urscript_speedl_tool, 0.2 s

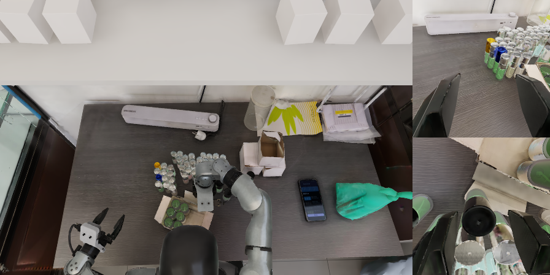R 1 946 210, -1 98 -20, -100 -1 -2, 45. L -277 859 130, 38 26 89, 92 -6 -38, 52. Camera 1038, 1 91 42, 100 -1 0

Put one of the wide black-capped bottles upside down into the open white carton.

speedl(in_tool([-0.007, 0.001, 0.028, 0.00, 0.00, 0.00]), a=5) # right
rq_move(119) # right
speedl(in_tool([0.013, 0.016, 0.042, -0.24, -0.02, -0.20]), a=5) # left
rq_move(92) # left
